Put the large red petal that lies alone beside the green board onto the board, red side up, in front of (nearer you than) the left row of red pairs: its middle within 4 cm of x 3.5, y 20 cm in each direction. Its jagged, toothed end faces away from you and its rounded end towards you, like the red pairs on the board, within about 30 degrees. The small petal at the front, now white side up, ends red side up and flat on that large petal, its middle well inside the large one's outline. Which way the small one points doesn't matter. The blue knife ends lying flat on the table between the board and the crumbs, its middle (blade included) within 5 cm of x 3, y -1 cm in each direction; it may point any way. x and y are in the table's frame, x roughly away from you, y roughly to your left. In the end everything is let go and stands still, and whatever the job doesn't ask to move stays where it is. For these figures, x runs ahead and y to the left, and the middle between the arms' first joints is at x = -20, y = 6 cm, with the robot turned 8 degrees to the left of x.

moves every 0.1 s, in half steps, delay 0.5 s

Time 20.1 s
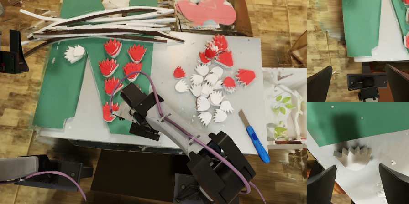C574 R503707288496600503527498596070 L403639317504590544600500490087

R495508491495496505500
R495506491495496505500
R495502491495498507500
R495502493495498507500
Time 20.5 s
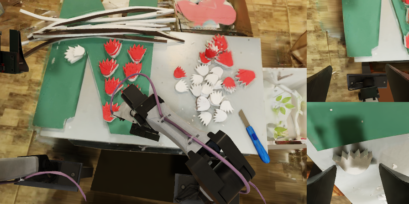C574 R503709288495600504527498596070 L403639317504590544600500490087

R495502491495498507500
R493500491495496507500
R493500491495496507500
R493500491495496507500
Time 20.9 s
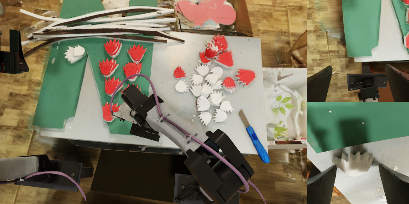C574 R503710288495600504527498596070 L403639317504590544600500490087

R493500491495496507500
R493500491495496507500
R495500493497498505500
R495500493497498505500
R495500495
R495500495
R495500495
R495500495
R495500495
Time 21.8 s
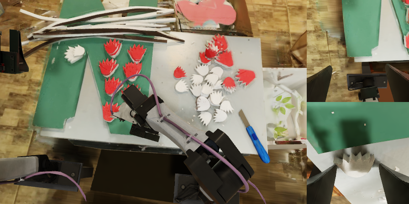C574 R503710288495600503527499596070 L403639317504590544600500490087

R497500494
R497498496
R497498496
hold
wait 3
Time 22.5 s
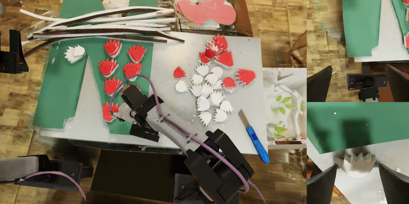C574 R503710287494600502527500596070 L403639317504590544600500490087

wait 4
R498500498498500502494 L500500500500500500494
R498500498500500502494 L500500500500500500494
R500500498500500500488 L500500500500500500493
R500500498500502500488
R500500500500502500488
R502500500500502500488
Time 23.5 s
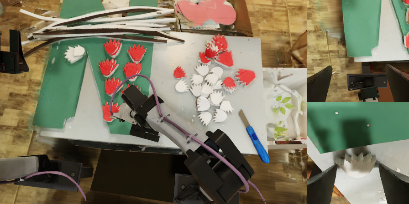C574 R502710287493600501526500597067 L403639317504590544600500490085

R502500500502502498488
R502500502502502498488
R504500501502502498494
R504500501502502498494
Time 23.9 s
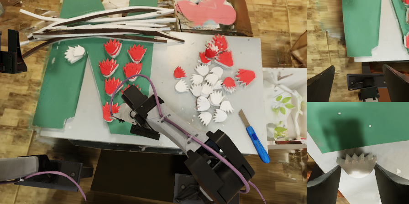C574 R502710287492600501525501597051 L403639317504590544600500490079

R502500502502502498494
R502500502502502498504
hold
hold
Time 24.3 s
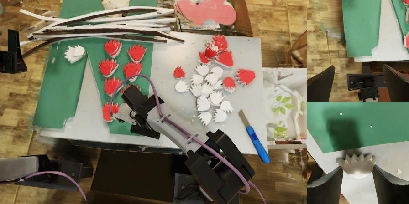C574 R502710287492600501525501597047 L403639317504590544600500490079

L510504497
L520508495
R504500501 L541518488
R504500501 L560522482502498498500
R504484501 L571524472496496484500
R504466501 L571524472488492473500
R499438506503504504500 L573526476483492462500
R486410518510506513500 L584528476480494454500
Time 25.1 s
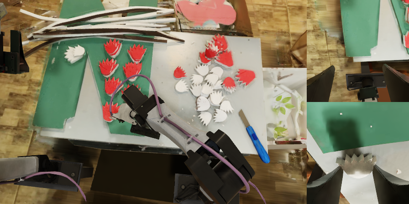C574 R502710287492600501525501597047 L406642318505590542599499489079

R478414529514506516500 L568518483485496462500
R474426532516510528500 L574518482484498460500
R476438528513514537500 L584522478482498454500
R477440523510518545500 L595528473477498449500
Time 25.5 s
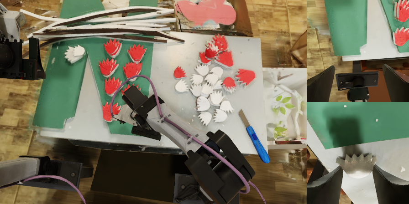C574 R504708284496600496525505597047 L416647314512592537599491491079

R472444520511520549500 L599524468476498445500
R475454511507518550500 L598518466476498443500
R477456507503518550500 L600514464476498443500
R477456507503518550500 L600510462474498443500
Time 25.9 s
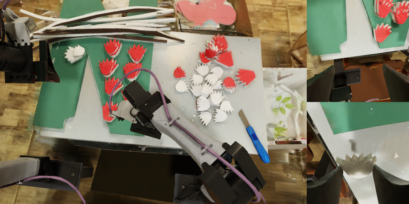C574 R502698286483599501527503596047 L426652312528591529596472495079

R475452506503518550500 L600510460472498441500
R474452504501518552500 L597510458472498441500
R474452504501518552500 L595508457470498442500
R476452503499518551500 L595504455468498442500
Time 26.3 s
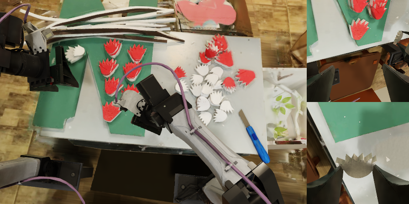C574 R498691290458590511535505593047 L439659309549585519586449502079

R476452501499516551500 L592502453464500442500
R478452503497516551500 L590494449460500443500
R480454501497516549500 L584488448458500445500
R487468496493512535500 L556480454462500461500
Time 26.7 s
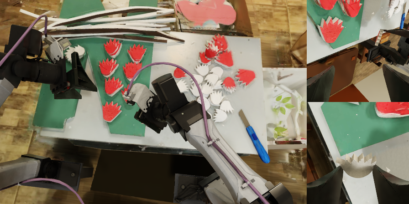C574 R494685292436574520541511590047 L453665306570571513570429509079

R487468496491514536500 L542476456458502461500
R484464504496516541500 L541476464464502457500
R492470503494514531500 L529480464467504468500
R494474501488514532500 L521488461456506472500
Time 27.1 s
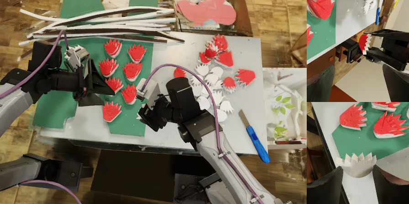C574 R490678295420552529544518588047 L468669304587549508548413515079

R491470507492514533500 L521488473463506469500
R493472505492514529500 L517494475464506473500
R495478505490514528500 L514508472458508486500
R495478507493514525500 L515508478465508493500
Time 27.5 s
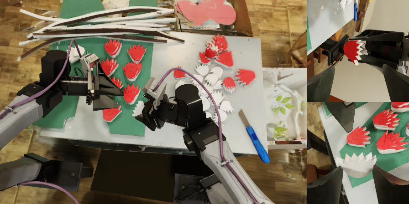C574 R487673295413535534544525586047 L475667301595532505529408525079

R495480509493512523500 L518504481475506493500
R495482511491514523500 L516506484481506495500
R498486512492514517500 L512508486483504496500
R498494514488514518500 L511508488488504500500
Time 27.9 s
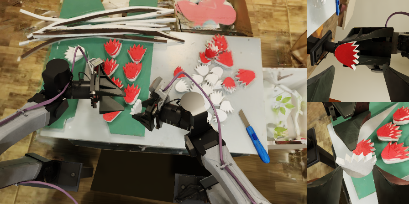C574 R485670296410520538542531585047 L478665300599516504514406532079

R496492517493514519500 L513508490490504501500
R498498516492514515500 L511508490494502501500
R500504514489512508500 L507506495
R500504516490510503500 L504504497
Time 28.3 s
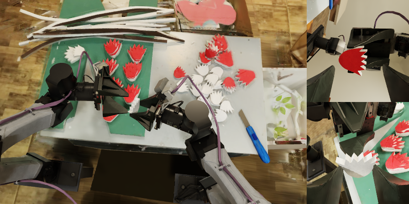C574 R484666295409507540540535585047 L480665299599512501511408538079

R500500516494510503500 L503506495
R500498516496510501500 L503506495
R500498516496510501500 L503506495
R500496516498510502500 L503506495
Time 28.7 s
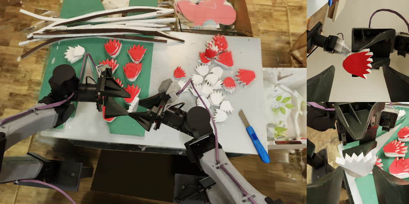C574 R484665295409501542539539583047 L482665298599512499511409541079

R500494516498510502500 L503506495
R500496516498508502500 L501506496
R500496514498508502500 L502504498
R500496514498508500500 L500502498
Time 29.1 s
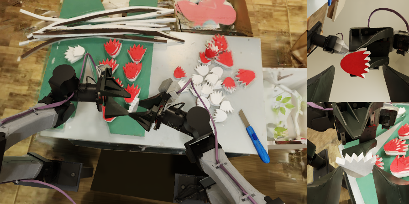C574 R484665295409502542539541582047 L482665298599512499511410541079

R500496514498508500500
R500496514498508502500
R500494514500508502500
R500496514498508502500
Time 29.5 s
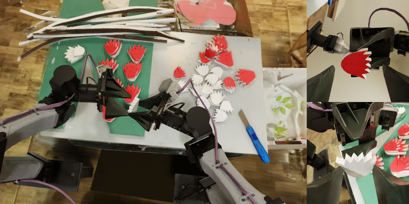C574 R484665296410501543539541582047 L482666298599512499511410542079

R500496514498508500500
R500496514498508500500
R500496516498508500500 L505502493
R500494514500508502500 L510504486
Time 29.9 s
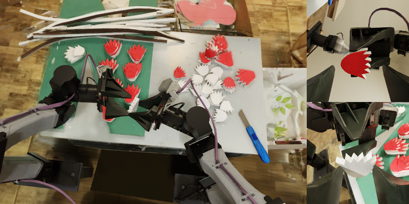C574 R484665296410501543539541582047 L482666298599512499511410542079

R500494514500508502500 L514504484500500500494
R500494516500508502500 L518502483500500500494
R500496514498508500500 L515500492500498500488
R500496514498508500500 L512498498500498500488
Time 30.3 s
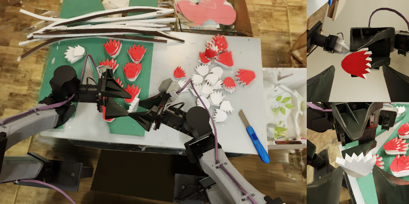C574 R484665296410502543539541582047 L482666298599512499512410542079

R500496514498508500500 L506498503500498500488
R500494516500508502500 L503498504500498500488
R500494516500508502500 L503498504502498500488
R500494514500508502500 L501498504502498500488
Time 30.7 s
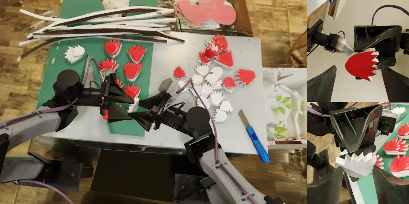C574 R484665296410501543539541582047 L485667294599512497512410542069

R500490516500508502500 L500498502502500500488
R500488516502508502500 L500498500500500500488
R500488516502508502529 L500498500500500500488
R500488516502508502529 L500498502500500500494
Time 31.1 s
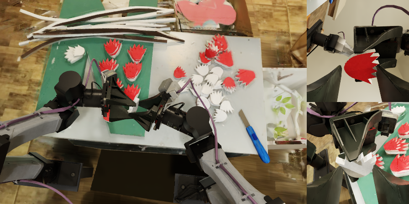C574 R484666295410502543540542582047 L485667294599513499512410542051

R500488516502508502518 L500498500500500500494
R500488516502508502500 L500498500500500500494
R500488516502508502500 L500498500500500500504
R500488512502506502500
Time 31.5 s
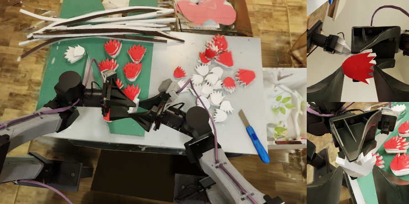C574 R484666295410503542540542582057 L485667295599512499512410542046

R499488510
R499488508
R499488506
R499488506
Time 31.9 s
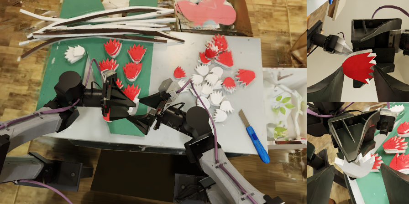C574 R484666296410503544541542581075 L485667295599512499512410542046

R499488506
R499488506
R508488501 L493498505
R518488496 L485498508
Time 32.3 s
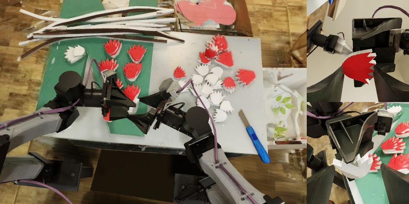C574 R484666297411503545542542580075 L485667295599513499512410543046

R544492484497502496500 L470502514505500505500
R567502475493502491500 L458506520510500511500
R555500474497498492500 L466490517519504505500
R555508474496496484500 L478476513533508508500
R563524473489496475500 L481478511536508513500
R566506481497496476500 L482480513540508515500
R567484487509494477500 L485484522547506518500
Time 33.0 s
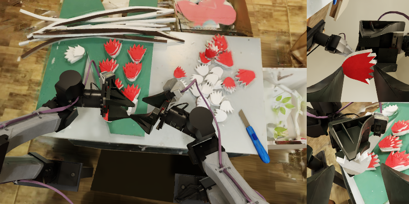C574 R490665296413506549547545576075 L482672295598520499518416551046

R571490486506492473500 L485490526547504522500
R567494489506490473500 L486492528545502520500
R568492493510490472500 L484494530545502522500
R572498494508490473500 L484498530542502525500
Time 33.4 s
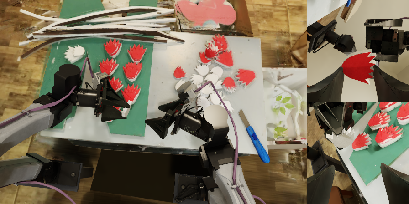C574 R502671292417523551555550567075 L478673294595531496529417548046

R568500497510490472500 L486496530540502525500
R571502502510488470500 L486496530540502527500
R577504502508490469500 L486496528538502527500
R577508504506492469500 L489496526536504525500
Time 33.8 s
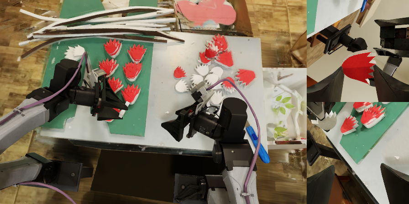C574 R514673289423541549563549559075 L476675294589545497543418538046

R581512503506494467494 L489496524534504528500
R585514500501494466494 L487498524532504530500
R583516499497496466493 L487496526532502528500
R584518497495496466488 L488496528532502528500
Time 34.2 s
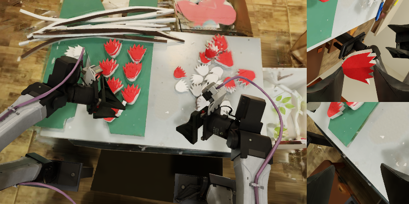C574 R526674286429554545570546555075 L473678296580560502556423529046

R590520492491498465488 L485498526530502530500
R586520492489498467493 L487496526530502528500
R585520490487498467500 L486496528530502530500
R587520486485500468500 L483496526529502532500
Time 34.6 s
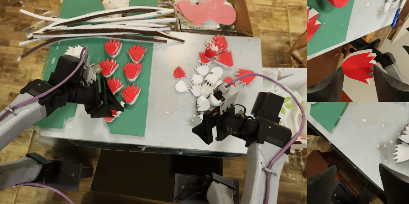C574 R539676285439567542577537552068 L471680296569572506569431521046

R583518485484502470500 L486496528528502530500
R584520482482502470500 L486498528528500530500
R588520482482502470500 L484500528527500533500
R584520482482502472500 L484500528526500531500
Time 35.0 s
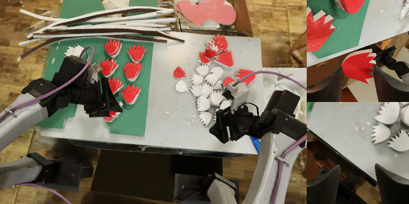C574 R552680284452579538583527549056 L468683297557582512580442514046

R584524480480502472500 L484500530526500531500
R586528482480504470500 L482506529525500533500
R587528484482504470500 L484506528523500533500
R576540481482504472500 L482508529526498539500
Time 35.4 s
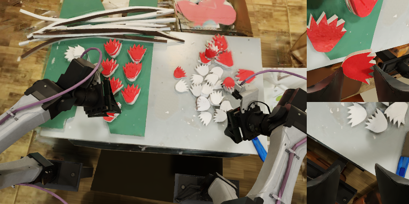C574 R566683283466589531588518544056 L466685297543589518589455508046

R567546485482502474500 L480508531526498541500
R542542480484502484500 L484502530522498531500
R517544474485502496500 L482512533524496531500
R503540477490500501500 L484518530524496531500
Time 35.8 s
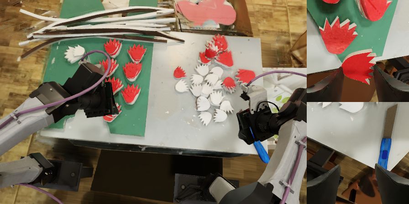C574 R578687280481596523591509540056 L463687298528592526595470503046

R498536482492500503500 L487522526522498529500
R494528485493498505500 L487524524517496522500
R492522485495498507500 L489524520512496516500
R492520487495498507500 L488526514508496513500
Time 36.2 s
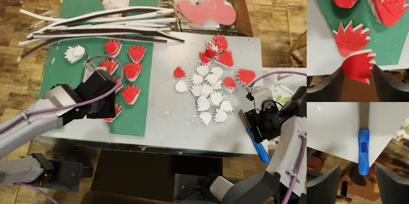C574 R587692280494598518592498539056 L460690299512593534599488499046

R492518487495500507500 L489528510506496511500
R492518487495500507500 L491528507505496509500
R492518487497500506500 L493522507505496507500
R492518489497500505500 L493522505503498506500
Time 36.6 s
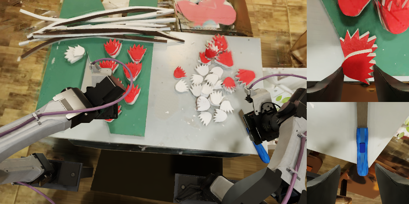C574 R588694280495598517592498538056 L460692301502591542600499498046

R492516487497500506500 L495522507503498506500
R492516487495500507500 L495520505501498506500
R492516487495500507500 L495516505501498506500
R492516487495500507500 L495512505
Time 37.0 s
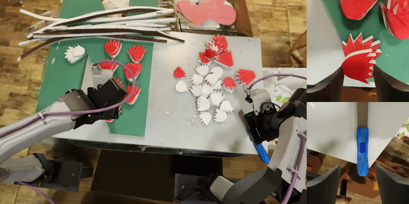C574 R588694280495598517592498539056 L459696301499590543600502499046

R492514487497500506500 L495510505
R492514487497500506500 L495510505
R490514489497498505500 L497510505
R491512491497498505500 L497510505
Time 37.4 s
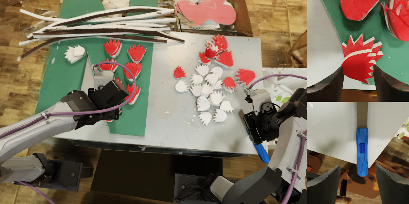C574 R588694280495598517592498539056 L459697301498590543600502499046

R493512491 L494508503
R493510493 L496506503
R493510493 L496506503
R493510493 L499506504
R493510493 L499506504
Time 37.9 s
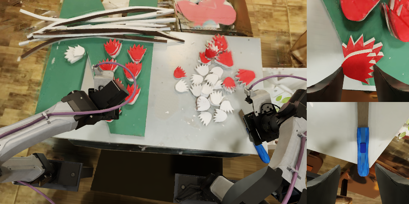C574 R588695279494599516592499538056 L459698301498590543600503499046

R493510493 L499506504
R493510495 L498504502
R495506497 L496504503
R498502498 L498504502
L498504502
L498504502
L498504502
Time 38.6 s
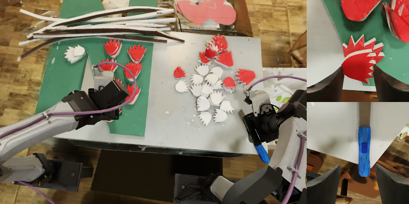C574 R588696278494599515592500539056 L458698302497590544600503499046

L498504502
hold
hold
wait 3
R504502497 L500504500
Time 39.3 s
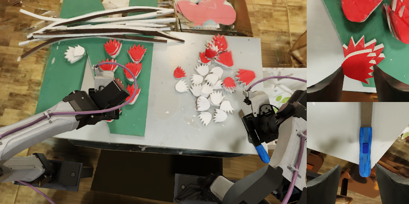C574 R588696278493599515592500539056 L458698302497590544600504500046

R510502497 L500508500
R518512496 L500510498
R522522497 L498508498
R522538499 L500504500500500500522
R518550500 L500502500500500500522
R508550501 L500500500500500500515
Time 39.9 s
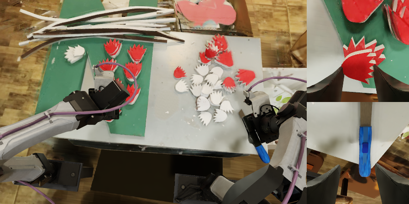C574 R588696278493599514592501538056 L458699302496590544600504500046

R502544502
R500532502
R500522502
R501512504 L500490500
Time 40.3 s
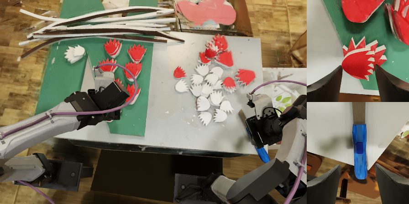C574 R592702277493599514593501538056 L458700302496590544600504500067

R501504506 L500478500
R503502506 L496450501
R503500506 L499418506
R503500506 L512418516509500491500
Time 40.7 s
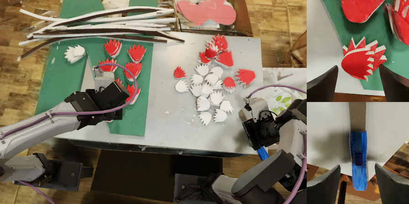C574 R592709276492599514592502539056 L458700302496590544600504500068

R503500506 L495416523510500486500
R503500506 L468422520509500491500
R503500506 L466430517507502491500
R501500506 L470432520507502489500
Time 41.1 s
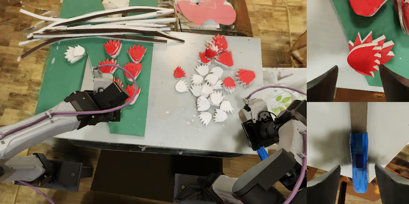C574 R592709276492599514592502539056 L455698299491591540599510499068

L472440516505504491500
L472446514503504492500
L479450511503506490500
L485452510505506489500
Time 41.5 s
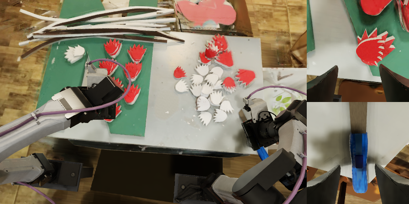C574 R592709276492599514592501539056 L451689301492590542600508501068

L491458509505506489500
L493460509503504492500
L493462507503504492500
L493460509503504490500
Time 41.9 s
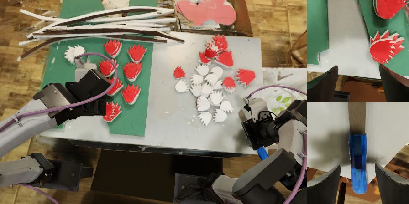C574 R592709277493599515592501539056 L445685302492590543600508501068

L493460509505504489500
L495460509505502489500
L499464506505502489500
L503466506505502489500
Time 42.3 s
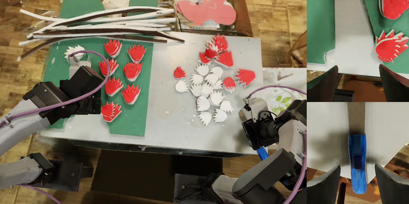C574 R592709277493599515592501539056 L442683302492590542600509500068

L505468505505502489500
L505470505505502491500
L505470507505502491500
L505470507505502491500
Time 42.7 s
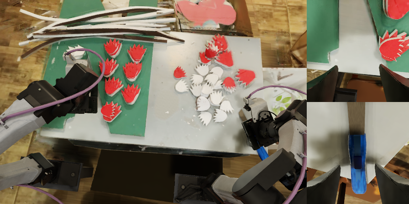C574 R592709277493599515592501539056 L441681303493590542600508500068

L505470507505502491500
L505470507505502491500
L505470507505502491500
L505476505503502492500
L504486501501502494500
L502494500
hold
